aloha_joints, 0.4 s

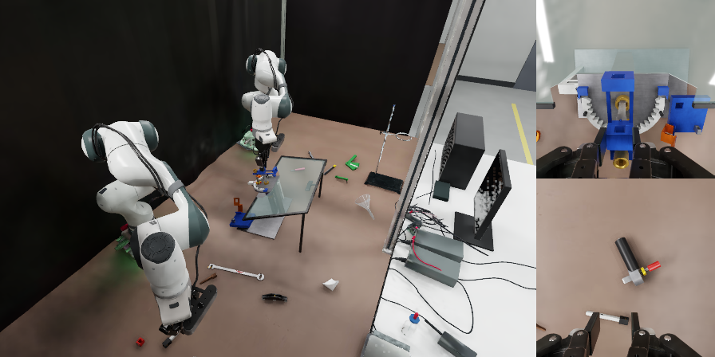R joints -11 13 -20 -102 6 111 -37, 533 -824 280, -4 5 -100, 3 -100 -5, 36. L joints -43 22 -20 -91 8 112 -74, 341 -43 284, 0 -1 -100, 16 -99 1, 30. Camera 954 -1103 1122, -39 70 -60, 88 48 0
[-0.759, 0.387, -0.354, -1.585, 0.148, 1.951, -1.297, 0.34, -0.192, 0.232, -0.347, -1.776, 0.098, 1.946, -0.640, 0.40]

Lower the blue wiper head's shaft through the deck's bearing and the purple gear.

[-0.760, 0.426, -0.347, -1.580, 0.158, 1.968, -1.297, 0.00, -0.192, 0.232, -0.347, -1.776, 0.098, 1.946, -0.640, 0.40]
